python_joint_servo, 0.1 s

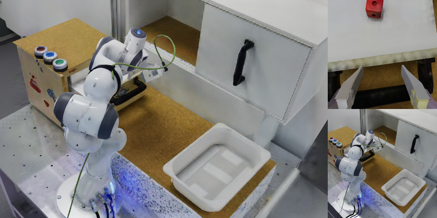R joints 39 -45 -17 -149 6 118 -13, 326 181 193, 6 36 -93, 99 -12 1, 62. Camera -621 -871 1247, 58 48 -66, 67 -74 5
arm.servo_j([0.678, -0.779, -0.289, -2.604, 0.102, 2.055, -0.235])
arm.gripper.move(0.062)

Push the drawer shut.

arm.servo_j([0.651, -0.786, -0.309, -2.576, 0.050, 1.974, -0.275])
